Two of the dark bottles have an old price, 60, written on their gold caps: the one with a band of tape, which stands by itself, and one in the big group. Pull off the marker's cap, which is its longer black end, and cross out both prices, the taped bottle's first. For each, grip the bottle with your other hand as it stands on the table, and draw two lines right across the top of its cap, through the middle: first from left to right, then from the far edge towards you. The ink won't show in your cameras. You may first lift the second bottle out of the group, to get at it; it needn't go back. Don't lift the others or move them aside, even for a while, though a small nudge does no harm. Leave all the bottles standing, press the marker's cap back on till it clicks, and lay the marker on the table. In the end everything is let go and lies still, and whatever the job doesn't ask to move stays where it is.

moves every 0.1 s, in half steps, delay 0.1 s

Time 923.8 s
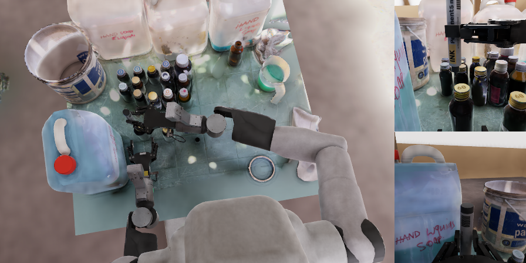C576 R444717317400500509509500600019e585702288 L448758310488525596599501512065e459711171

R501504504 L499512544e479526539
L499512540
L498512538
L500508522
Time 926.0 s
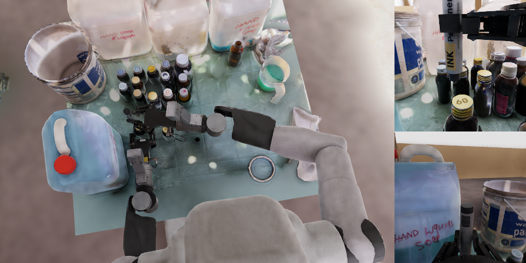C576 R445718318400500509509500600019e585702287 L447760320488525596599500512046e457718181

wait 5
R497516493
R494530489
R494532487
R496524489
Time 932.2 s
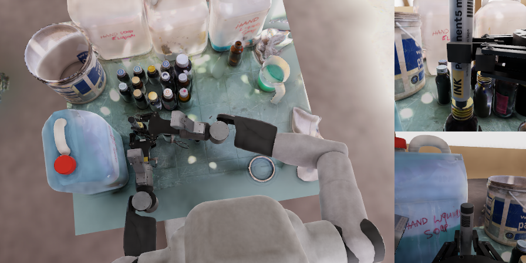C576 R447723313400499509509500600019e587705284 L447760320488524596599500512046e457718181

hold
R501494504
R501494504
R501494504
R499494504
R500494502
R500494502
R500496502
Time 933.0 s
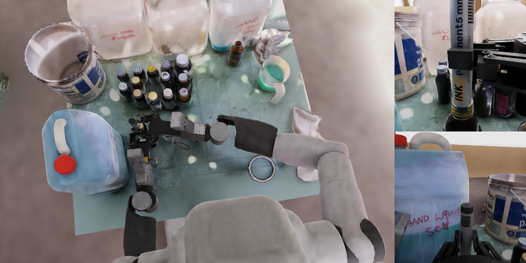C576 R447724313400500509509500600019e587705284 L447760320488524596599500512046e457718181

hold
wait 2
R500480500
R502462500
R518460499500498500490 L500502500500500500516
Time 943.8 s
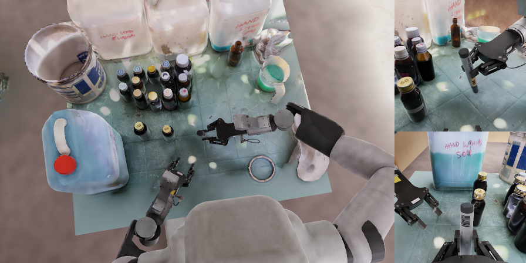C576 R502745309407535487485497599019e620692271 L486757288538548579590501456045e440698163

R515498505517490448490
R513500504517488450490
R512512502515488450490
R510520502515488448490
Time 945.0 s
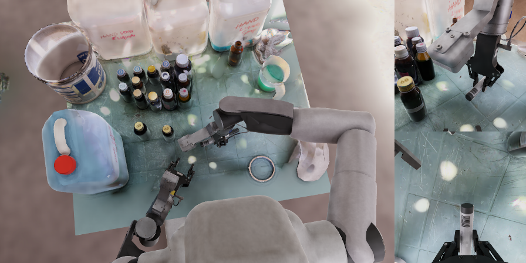C576 R511764309494600496460501592019e593682297 L486757288538548579590501456045e440698163

R503518505503498492490
R500522502503500494490e485490508
R502524500e487492506
R502520502
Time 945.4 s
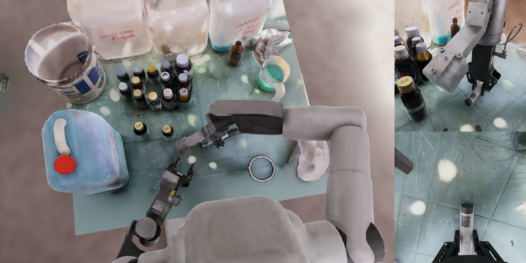C576 R511768310500600499459501591019e588681299 L486757288538548579590501456045e440698163

R502512502
R500506498
hold
hold
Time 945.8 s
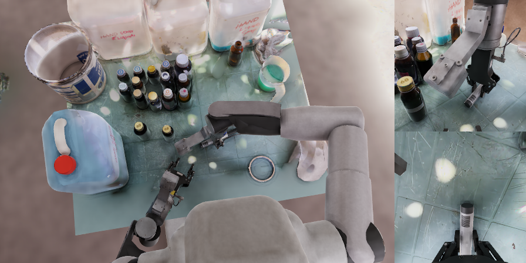C576 R511770310501600499459501591019e587681300 L486757288538548579590501456045e440698163

hold
R502502500500500500525
R502502500500500500525
R502500500500500500520
R500500502500500500505
hold
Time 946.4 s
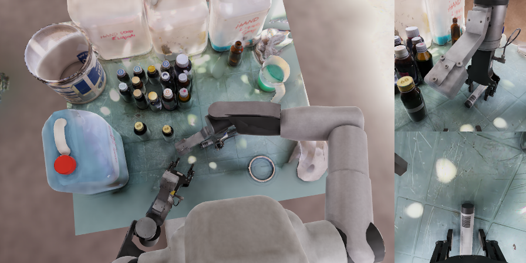C576 R511770310501600499459501591042e587681300 L486757288538548579590501456045e440698163

hold
hold
R500476500500500502500
R502452500499500504500
R510418510493500519500
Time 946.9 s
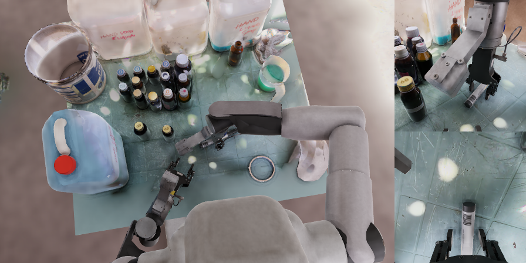C576 R511768310500600498459502591042e589679299 L486757288538548579590501456045e440698163

R518400515486500534500
R523416520489502531500
R520438516492502523500
R509468508496502511500e530480491
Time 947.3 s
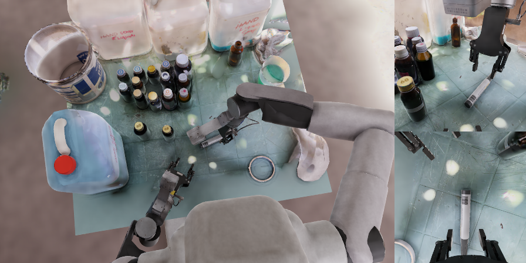C576 R515752311482598490458501591042e602674296 L486757288538548579590501456045e440698163

R503488505e508486499
hold
hold
hold
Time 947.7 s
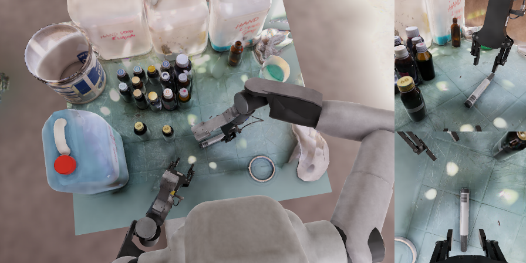C576 R515749312478597489459501591042e606672295 L486757288538548579590501456045e440698163

hold
hold
hold
hold
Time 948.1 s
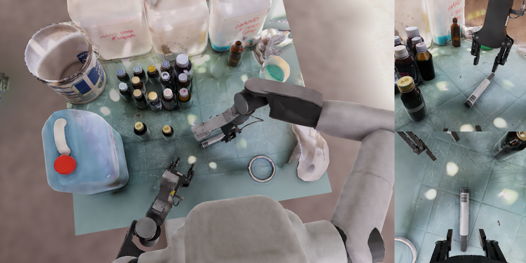C576 R515749312478597489459501591042e606672295 L486757288538548579590501456045e440698163

hold
hold
hold
hold
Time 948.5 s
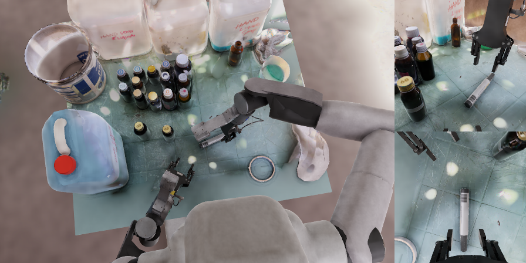C576 R515749312478597489459501591042e606672295 L486757288538548579590501456045e440698163

hold
hold
hold
hold
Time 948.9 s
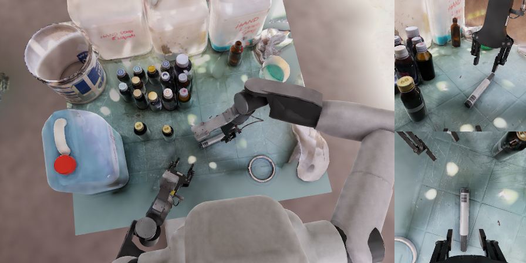C576 R515749312478597489459501591042e606672295 L486757288538548579590501456045e440698163

done
